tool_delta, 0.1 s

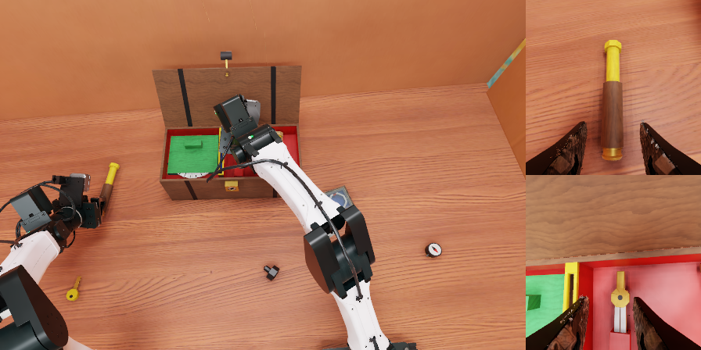R -69 759 466, -17 80 57, 98 22 0, 35. L -449 844 332, 6 71 70, 100 0 -9, 50. Camera 909, -1 90 43, 100 1 0

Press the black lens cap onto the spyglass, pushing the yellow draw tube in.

R497502506499499500499 L500500500500500500501
